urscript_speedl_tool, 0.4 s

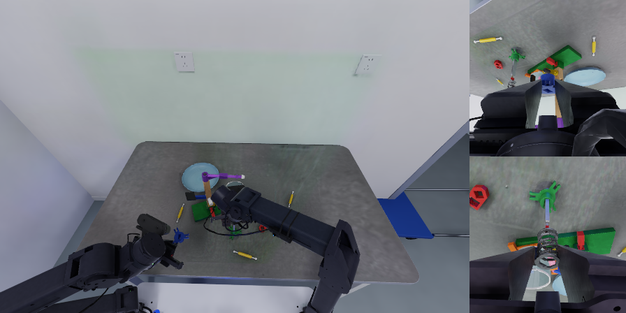R -3 691 353, -8 93 36, -98 -1 -19, 24. L -195 630 231, 30 77 57, -89 1 46, 14. Camera 849, 0 71 70, 100 0 0

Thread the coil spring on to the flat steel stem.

speedl(in_tool([0.008, -0.001, 0.024, 0.00, 0.03, 0.04]), a=5) # right
rq_move(255) # right
speedl(in_tool([0.000, 0.000, 0.000, 0.00, 0.00, 0.00]), a=5) # left
rq_move(255) # left
